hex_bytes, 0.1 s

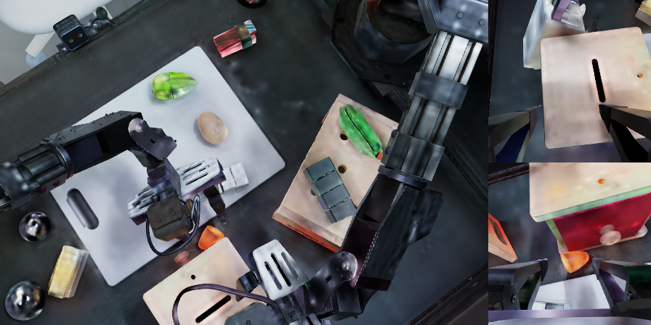R -58 743 34, 41 71 -57, -89 18 -41, 55. L 18 650 -93, -50 80 -32, -48 5 88, 58. Camera 794, 1 98 18, 100 -1 0

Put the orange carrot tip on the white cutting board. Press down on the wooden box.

7F97FF8618048087FC25E7DB80183B7F47FC7F115A
